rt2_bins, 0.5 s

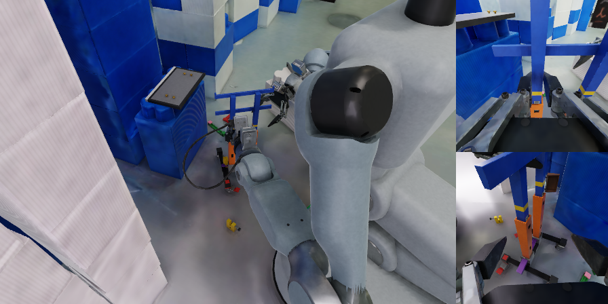R 388 -70 267, 10 85 -52, 99 -9 4, 94. L 404 56 321, 84 -48 -26, -50 -86 -1, 16. Camera -143 566 1000, 50 -44 -75, -66 -75 0

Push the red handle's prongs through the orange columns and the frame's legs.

0 128 128 128 128 128 128 17 128 127 118 128 128 128 255
